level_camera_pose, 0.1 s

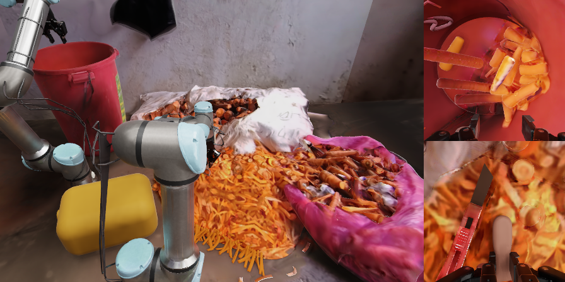R -17 840 920, 6 100 -3, 87 -7 -49, 20. L -737 367 1278, 2 96 28, -100 0 8, 56. Camera 982, 0 61 80, 100 0 0
R496710480506600497587493451020 L316592569502596528400500508056

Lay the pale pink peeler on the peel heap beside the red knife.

R496710480506600497587493451059 L316592570502596528400500508056
